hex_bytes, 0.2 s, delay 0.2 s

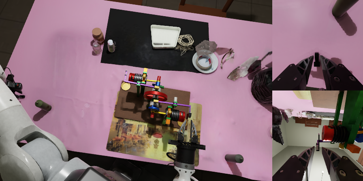R 219 772 120, 17 -7 98, -98 7 17, 20. L -610 915 292, 1 100 -1, 2 -1 -100, 19. Camera 960, 0 95 33, 100 0 0

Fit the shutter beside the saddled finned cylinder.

800800800800800800C0D8087F984D800800800B15
